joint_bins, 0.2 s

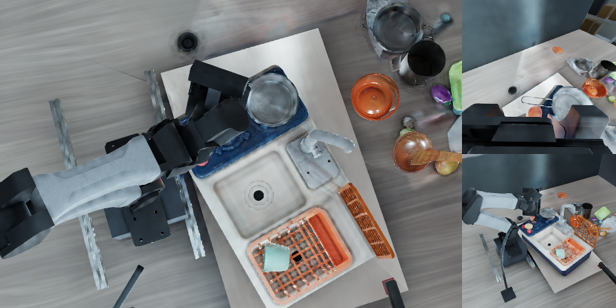R joints 9 46 19 -21 -32 -31, 197 103 144, 49 61 -62, 79 -61 2, 48. Camera 126 -181 1525, 4 13 -99, 95 -30 0

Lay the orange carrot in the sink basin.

133 135 127 137 131 131 164
